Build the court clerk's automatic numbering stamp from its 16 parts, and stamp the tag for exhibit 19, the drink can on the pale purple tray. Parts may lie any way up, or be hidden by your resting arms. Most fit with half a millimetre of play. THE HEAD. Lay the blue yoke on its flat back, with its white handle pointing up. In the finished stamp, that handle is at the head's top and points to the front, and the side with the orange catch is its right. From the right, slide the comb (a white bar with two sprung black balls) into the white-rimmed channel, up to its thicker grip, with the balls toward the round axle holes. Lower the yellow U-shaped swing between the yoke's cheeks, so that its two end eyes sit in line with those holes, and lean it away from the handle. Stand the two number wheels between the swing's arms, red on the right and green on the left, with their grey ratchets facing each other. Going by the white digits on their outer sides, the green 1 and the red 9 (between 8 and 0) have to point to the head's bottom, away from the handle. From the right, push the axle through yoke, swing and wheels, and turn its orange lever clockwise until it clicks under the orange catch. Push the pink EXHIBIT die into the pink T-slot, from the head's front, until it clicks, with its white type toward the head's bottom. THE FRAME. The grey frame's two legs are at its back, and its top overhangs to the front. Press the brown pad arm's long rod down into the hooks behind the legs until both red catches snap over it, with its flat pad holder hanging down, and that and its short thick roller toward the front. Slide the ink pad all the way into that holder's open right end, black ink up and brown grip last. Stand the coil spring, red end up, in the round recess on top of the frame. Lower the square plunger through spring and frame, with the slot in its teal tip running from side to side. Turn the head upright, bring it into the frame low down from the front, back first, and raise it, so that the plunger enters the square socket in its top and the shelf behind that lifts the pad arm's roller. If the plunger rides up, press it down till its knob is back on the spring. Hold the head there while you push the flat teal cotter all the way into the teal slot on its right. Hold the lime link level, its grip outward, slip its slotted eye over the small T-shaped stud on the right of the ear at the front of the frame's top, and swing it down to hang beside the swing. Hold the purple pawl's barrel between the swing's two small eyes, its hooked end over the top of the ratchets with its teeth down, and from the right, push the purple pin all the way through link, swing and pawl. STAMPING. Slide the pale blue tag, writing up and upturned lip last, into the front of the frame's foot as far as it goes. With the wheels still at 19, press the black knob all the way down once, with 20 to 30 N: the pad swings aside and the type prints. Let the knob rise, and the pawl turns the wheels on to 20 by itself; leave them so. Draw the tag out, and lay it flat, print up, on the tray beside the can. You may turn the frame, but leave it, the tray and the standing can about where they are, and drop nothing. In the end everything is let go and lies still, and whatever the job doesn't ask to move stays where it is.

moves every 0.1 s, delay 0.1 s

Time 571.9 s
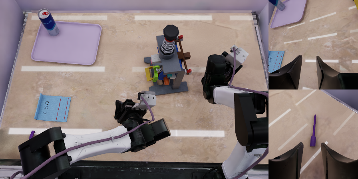C568 R597715365568532566570501428036 L484700318471530591584554509027

L453502482483494510500
L456502483484495509500
L459503483484495509505
L464503484485496508505
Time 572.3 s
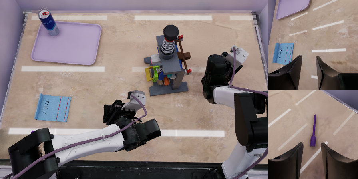C568 R597715365568532566570501428036 L475700315466539586580560505028

L465504485485497507500
L464504485485497507500
L459503482482496506500
L456504480480496505500
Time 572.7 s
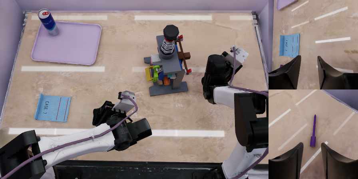C568 R597715365568532566570501428036 L465701310461549578577564498032

L460504481481497505500
L458505479480497503500
L458506478479498502500
L462507480480498501500
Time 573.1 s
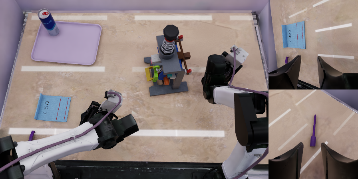C568 R597715365568532566570501428036 L453701305459562567577562490032

L461506478480498499500
L461507477479498497500
L464508478480499498500
L462507477480499496500
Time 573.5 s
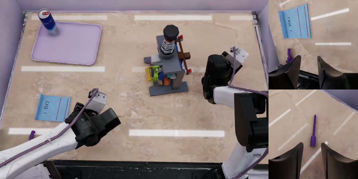C568 R597715365568532566570501428036 L441702300460574554582556485032

L463508476480500494500
L466509478481500494500
L466508477482500491500
L467508477482501489500
